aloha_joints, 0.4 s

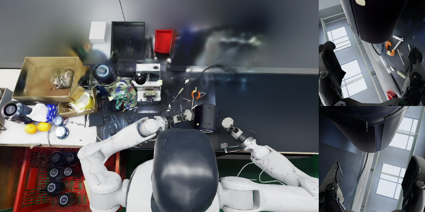R joints -70 8 24 -111 -123 42 -6, 350 -305 87, 71 67 -22, 6 25 97, 94. L joints 51 -60 -27 -107 151 -22 10, 378 -105 99, 34 -87 -35, 0 38 -93, 94. Camera 79 44 1219, 30 1 -95, 2 -100 -1
[0.887, -1.051, -0.475, -1.869, 2.632, -0.380, 0.166, 0.78, -1.227, 0.138, 0.419, -1.938, -2.155, 0.734, -0.113, 0.78]

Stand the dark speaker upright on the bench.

[0.858, -1.070, -0.449, -1.854, 2.667, -0.389, 0.176, 0.78, -1.228, 0.132, 0.412, -1.940, -2.220, 0.745, -0.055, 0.78]
